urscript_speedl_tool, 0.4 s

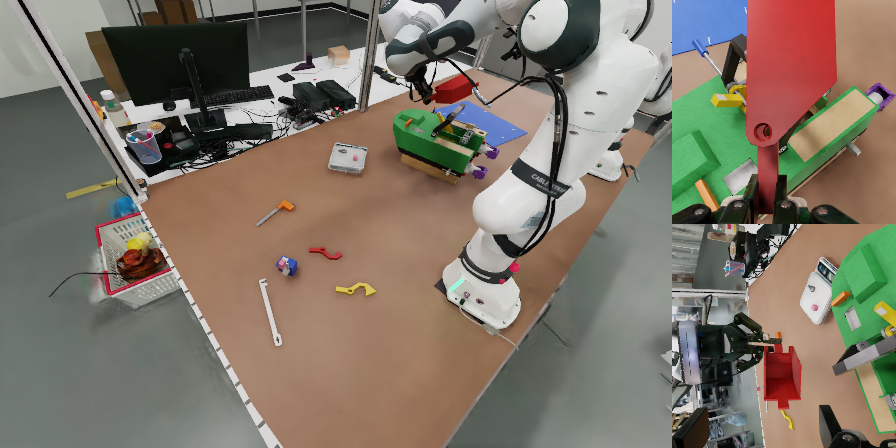R 611 292 1135, -82 48 -31, 43 88 21, 78. L 354 443 1026, 58 79 21, 28 5 -96, 14. Camera 752, 5 74 67, 100 -7 0

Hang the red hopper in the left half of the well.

speedl(in_tool([-0.001, 0.000, 0.003, 0.00, 0.00, 0.02]), a=5) # right
rq_move(30) # right
speedl(in_tool([0.110, -0.041, 0.016, 0.01, 0.08, -0.01]), a=5) # left
rq_move(254) # left
